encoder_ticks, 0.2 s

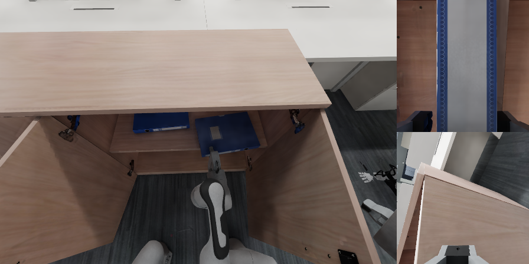R joints -9 -48 -24 -98 26 95 77, 222 -431 841, 82 29 -49, -36 -40 -84, 0. L joints 54 -66 -70 -128 53 179 23, 510 -93 500, 99 14 0, 0 0 -100, 54. Camera 221 -11 1248, 48 -3 -88, -4 -100 1
1942,1496,1779,928,2341,3134,2921,0,2665,1300,1256,587,2651,4088,2313,54

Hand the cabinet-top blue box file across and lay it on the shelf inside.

1933,1487,1789,910,2344,3140,2929,0,2610,1311,1264,565,2646,4049,2325,54
